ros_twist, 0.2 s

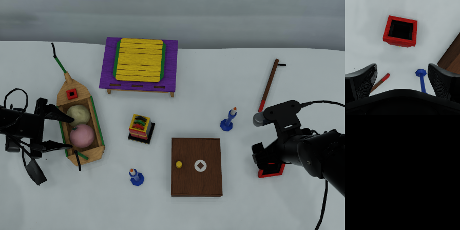R 354 -208 117, 27 5 -96, -35 94 -5, 81. L 377 297 66, 8 -69 -72, -99 -11 0, 64. Camera 163 18 791, 36 2 -93, 6 -100 0

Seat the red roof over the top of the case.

right_twist: {linear: {x: -0.061, y: -0.038, z: -0.063}, angular: {x: -0.03, y: 0.36, z: -0.32}}
right_gripper: {position: 0.082}
left_twist: {linear: {x: 0.000, y: 0.000, z: 0.000}, angular: {x: 0.00, y: 0.00, z: 0.00}}
left_gripper: {position: 0.064}
